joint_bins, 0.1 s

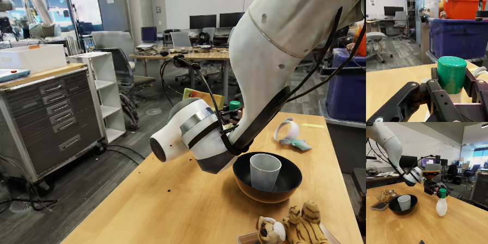R joints 18 60 -23 -84 -59 90 -41, 580 -258 147, -32 -95 -1, -95 32 0, 33. Camera 425 440 433, 41 -81 -42, -90 -43 -5

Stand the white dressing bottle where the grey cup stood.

128 130 128 129 128 128 128 0
